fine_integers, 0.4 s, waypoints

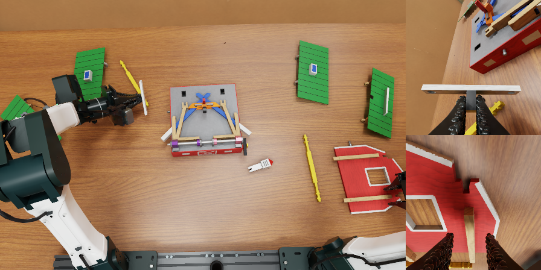R 155 -472 41, 0 26 -97, -100 -4 -1, 32. L 449 219 79, 42 -85 -31, -64 -3 -77, 9. Camera 67 33 789, 35 0 -94, -2 -100 0
15513,-47217,4137,-21223,20404,2672,3165,44937,21909,7888,12703,-21095,17783,916

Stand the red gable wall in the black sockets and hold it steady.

15507,-46250,2292,-21494,20210,2843,3178,44941,21892,7915,12696,-21097,17790,0
